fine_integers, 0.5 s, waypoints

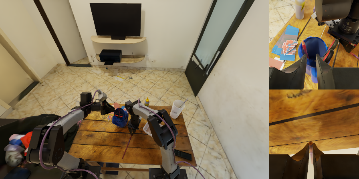R 237 -34 53, -17 6 -98, -32 -95 0, 6. L 353 104 185, 30 -93 -23, -93 -34 15, 17. Camera -88 -64 832, 70 2 -71, 3 -100 0
23697,-3368,5256,-30603,5035,2695,622,35321,10371,18501,16900,-10393,11900,1737

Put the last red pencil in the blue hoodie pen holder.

23680,-3380,5260,-30608,5037,2705,0,35635,10347,19640,16707,-10621,12256,1764
